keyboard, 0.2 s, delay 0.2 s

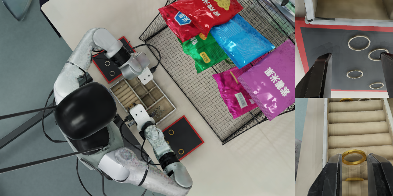R -51 1179 188, -49 52 70, 82 1 57, 18. L -64 1193 364, -26 93 28, -75 -1 -66, 35. Camera 1220, 0 98 19, 100 0 0

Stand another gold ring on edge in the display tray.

R> f3 w1 x6 L> a1 f4
